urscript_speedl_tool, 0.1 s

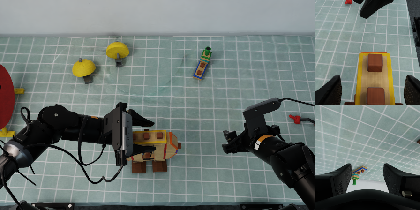R 211 700 231, -20 82 54, -94 0 -35, 54. L -22 632 195, 86 50 5, 5 0 -100, 55. Camera 852, 0 92 40, 100 0 0

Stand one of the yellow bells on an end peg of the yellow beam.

speedl(in_tool([0.000, 0.000, 0.000, 0.00, 0.00, 0.00]), a=5) # right
rq_move(112) # right
speedl(in_tool([0.008, -0.072, -0.103, 0.24, -0.04, -0.29]), a=5) # left
rq_move(111) # left
